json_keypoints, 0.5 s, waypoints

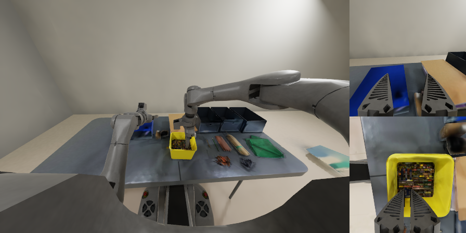R 267 -67 96, 1 0 -100, 100 -2 1, 18. L 465 219 210, 90 -3 -44, -2 -100 1, 119. Base. Camera -242 27 619, 87 -1 -50, 0 -100 2
{"right": {"points": [266.0, -66.6, 216.0, 247.6, -66.6, 95.9, 285.9, -67.4, 96.1]}, "left": {"points": [357.8, 222.4, 263.6, 463.6, 149.9, 211.1, 467.1, 288.5, 209.7]}, "base": [0.0, 0.0, 0.000]}

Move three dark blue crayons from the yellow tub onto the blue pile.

{"right": {"points": [261.5, -78.7, 245.4, 245.1, -78.5, 125.4, 277.1, -79.5, 125.3]}, "left": {"points": [357.9, 222.4, 263.7, 463.8, 150.0, 211.2, 467.2, 288.5, 209.9]}}
